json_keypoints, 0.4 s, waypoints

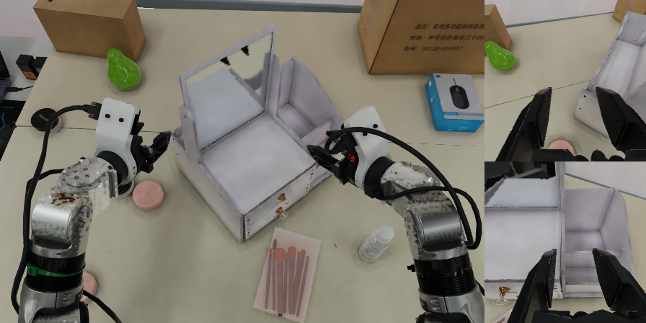R 414 -94 149, 70 60 -39, 65 -76 -1, 37. L 414 175 154, 86 -28 -43, -31 -95 1, 44. Camera 64 12 668, 51 3 -86, 6 -100 0
{"right": {"points": [330.1, -166.3, 195.9, 395.4, -72.8, 149.2, 432.0, -115.8, 148.4]}, "left": {"points": [311.0, 209.1, 205.5, 404.1, 144.7, 154.4, 423.9, 205.9, 153.8]}}

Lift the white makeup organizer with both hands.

{"right": {"points": [333.9, -159.4, 197.3, 399.0, -65.3, 151.8, 435.6, -107.3, 151.3]}, "left": {"points": [317.4, 204.8, 206.4, 411.2, 139.4, 158.0, 431.3, 199.8, 157.4]}}
